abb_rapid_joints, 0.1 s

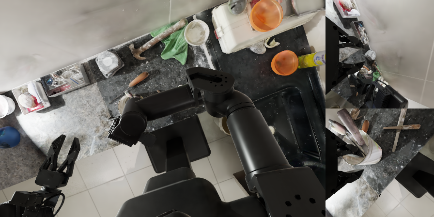R joints -52 -9 89 -97 64 -41 77, 246 124 96, 20 17 -97, -64 76 0, 43. L joints 50 126 -49 -124 25 -72 59, 244 297 290, 75 -48 -45, -53 -85 1, 43. Camera 286 -99 880, -9 6 -99, -34 -94 -3
T_ROB_R: MoveAbsJ [-51.6,-8.6,88.9,-96.6,63.6,-41.0,77.2], vmax, fine, tool0;
T_ROB_R: g_MoveTo 43.4;
T_ROB_L: MoveAbsJ [50.0,126.5,-48.7,-123.8,25.4,-72.1,58.5], vmax, fine, tool0;
T_ROB_L: g_MoveTo 43.1;

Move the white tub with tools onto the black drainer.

T_ROB_R: MoveAbsJ [-51.5,-8.3,89.2,-95.9,64.2,-41.3,76.3], vmax, fine, tool0;
T_ROB_R: g_MoveTo 0.0;
T_ROB_L: g_MoveTo 43.4;
